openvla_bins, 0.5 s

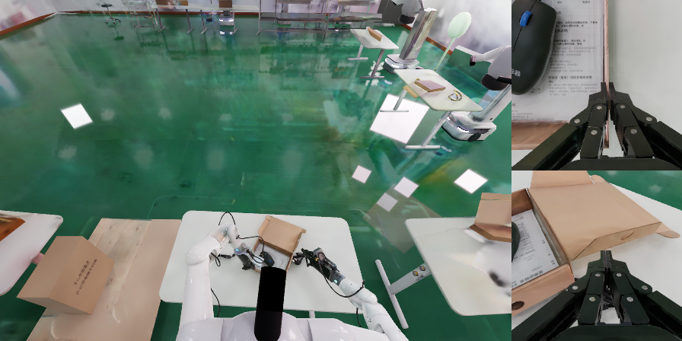R 285 482 1315, -49 -23 84, 83 -40 37, 0. L -14 585 1317, 30 72 63, -45 69 -57, 2. Camera 1406, 1 -68 -73

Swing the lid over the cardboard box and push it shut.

128 128 128 128 128 128 0 136 134 121 128 108 111 0
